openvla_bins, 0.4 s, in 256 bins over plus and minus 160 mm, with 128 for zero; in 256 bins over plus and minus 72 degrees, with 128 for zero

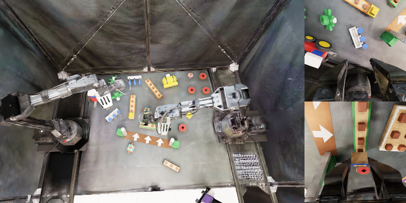R 92 144 1007, 25 44 86, 14 -90 42, 31. L -240 9 920, 1 42 91, 48 79 -37, 47. Camera 1033, 0 -42 -91

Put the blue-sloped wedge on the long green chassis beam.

129 128 128 128 128 128 0 128 128 128 128 128 128 188
